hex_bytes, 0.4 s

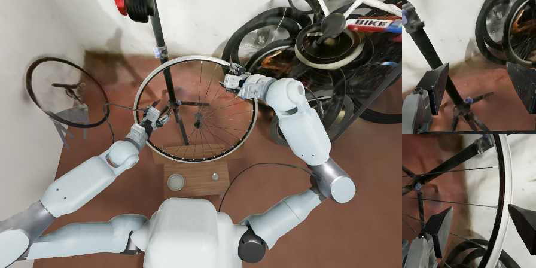R 85 579 533, -55 46 69, 9 -80 60, 62. L -161 697 465, 38 25 89, 86 27 -44, 61. Camera 1130, 0 91 42, 100 0 0

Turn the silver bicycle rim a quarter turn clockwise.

A1F8B29DB82A7C765C6346246046E39B89CB82264B
